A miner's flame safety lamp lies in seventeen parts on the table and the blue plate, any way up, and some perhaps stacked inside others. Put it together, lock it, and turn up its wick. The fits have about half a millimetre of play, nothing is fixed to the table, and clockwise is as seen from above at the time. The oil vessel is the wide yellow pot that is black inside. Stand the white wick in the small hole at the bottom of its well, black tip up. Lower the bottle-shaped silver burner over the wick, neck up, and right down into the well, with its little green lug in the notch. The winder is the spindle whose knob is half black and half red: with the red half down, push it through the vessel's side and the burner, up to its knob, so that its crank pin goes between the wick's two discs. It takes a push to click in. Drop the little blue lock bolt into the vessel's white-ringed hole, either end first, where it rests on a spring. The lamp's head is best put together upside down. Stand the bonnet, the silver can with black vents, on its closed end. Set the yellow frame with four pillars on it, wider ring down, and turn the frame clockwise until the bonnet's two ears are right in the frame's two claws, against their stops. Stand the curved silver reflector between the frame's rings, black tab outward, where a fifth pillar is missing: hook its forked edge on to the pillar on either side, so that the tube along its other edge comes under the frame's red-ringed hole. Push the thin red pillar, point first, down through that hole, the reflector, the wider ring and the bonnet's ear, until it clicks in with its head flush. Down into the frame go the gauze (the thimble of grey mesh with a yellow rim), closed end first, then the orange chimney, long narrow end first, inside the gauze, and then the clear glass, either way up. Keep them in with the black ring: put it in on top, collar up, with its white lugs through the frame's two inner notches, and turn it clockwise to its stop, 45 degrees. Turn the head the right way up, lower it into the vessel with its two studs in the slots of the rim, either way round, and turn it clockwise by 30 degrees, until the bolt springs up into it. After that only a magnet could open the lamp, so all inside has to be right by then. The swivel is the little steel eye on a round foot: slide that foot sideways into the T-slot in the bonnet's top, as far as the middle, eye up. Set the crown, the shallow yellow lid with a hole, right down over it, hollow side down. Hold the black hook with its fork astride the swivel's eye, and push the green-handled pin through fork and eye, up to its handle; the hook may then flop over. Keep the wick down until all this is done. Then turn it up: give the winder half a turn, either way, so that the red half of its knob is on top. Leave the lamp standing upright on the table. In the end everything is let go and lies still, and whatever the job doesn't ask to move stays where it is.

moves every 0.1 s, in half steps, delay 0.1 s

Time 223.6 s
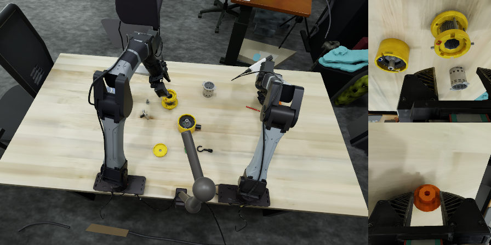C561 R626709401564575515574434512044 L487685398534594502497499600074

R500494504
R500494504
R500494502
R500494502
R500494502
R500494502
R500494502
R500494502
R500496502
R500496502
R500496502
R500496502
R500496500
R500496500
R500496500500500500495
R500496500500500500495
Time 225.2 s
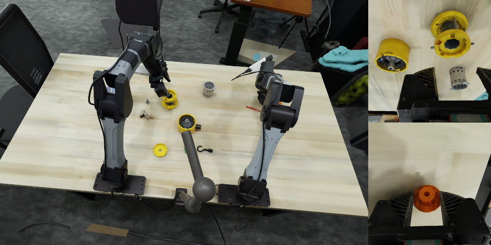C561 R626709401564575515574434512043 L487685398534594502497499600074

R500496500500500500490
R500496500500500500490
R500496500500500500490
R500496502500500500490
